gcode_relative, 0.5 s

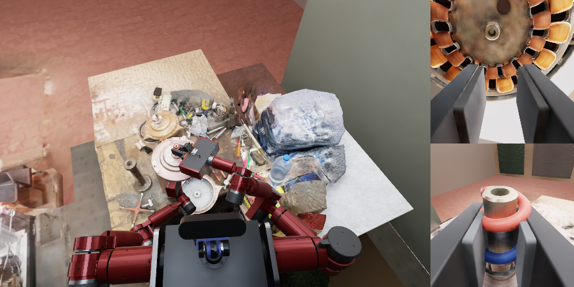R 379 120 541, 48 86 -20, 86 -50 -10, 15. L 381 160 401, 14 0 99, 97 -20 -14, 21. Camera -87 0 1315, 53 -3 -85, -6 -100 0

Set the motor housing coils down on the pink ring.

T1 G91 G1 X0.0 Y0.0 Z0.0 A0.0 B0.0 C0.0 S0.0
T2 G91 G1 X32.6 Y89.8 Z-38.9 A-19.6 B15.0 C-6.4 S20.9
